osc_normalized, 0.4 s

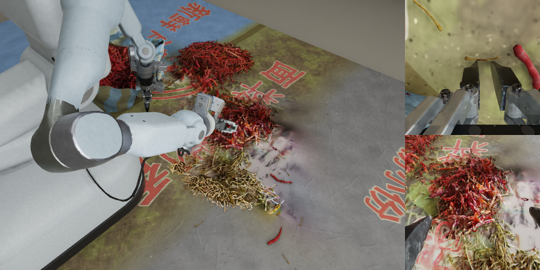R 297 -338 226, 79 21 -58, 26 -97 0, 101. L 291 105 12, -8 5 -100, -51 -86 0, 14. Camera -344 -845 990, 51 48 -72, 69 -73 0

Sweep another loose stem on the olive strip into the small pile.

[0.000, 0.000, 0.000, 0.000, 0.000, 0.000, -1.00, 0.063, -0.038, -0.002, -0.007, -0.014, -0.208, 0.72]
